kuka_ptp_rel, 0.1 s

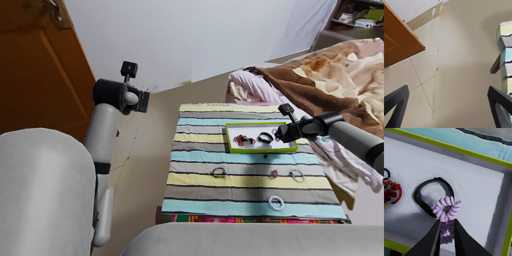R joints -25 42 -29 -75 37 35 -16, 597 -306 66, 53 21 -82, 36 -93 -1, 14. L joints -3 19 4 -127 9 75 0, 596 274 244, 75 12 -65, -2 -98 -21, 89. Torso joints 445. Base. Camera 66 59 659, 69 0 -72, 1 -100 1

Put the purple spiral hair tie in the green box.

R: PTP_REL {A1 0.00, A2 -1.35, A3 0.44, A4 2.21, A5 -1.16, A6 -0.77, A7 -0.56}
R: GRIP(8.9)
